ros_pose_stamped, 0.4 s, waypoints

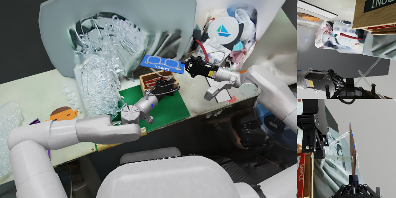R 479 -179 275, 54 84 -9, 35 -12 93, 2. L 424 -126 233, 62 -72 -31, 71 68 -18, 0. Camera 119 20 844, 37 -5 -93, -15 -99 0
right_pose: {position: {x: 0.4791, y: -0.1793, z: 0.2753}, orientation: {x: 0.336, y: 0.658, z: 0.670, w: 0.069}}
right_gripper: {position: 0.0024}
left_pose: {position: {x: 0.4244, y: -0.1257, z: 0.2326}, orientation: {x: 0.268, y: 0.764, z: -0.295, w: 0.508}}
left_gripper: {position: 0.0000}

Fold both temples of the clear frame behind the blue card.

right_pose: {position: {x: 0.4793, y: -0.1796, z: 0.2753}, orientation: {x: 0.336, y: 0.659, z: 0.670, w: 0.068}}
right_gripper: {position: 0.0000}
left_pose: {position: {x: 0.4380, y: -0.1025, z: 0.2426}, orientation: {x: 0.267, y: 0.764, z: -0.295, w: 0.509}}
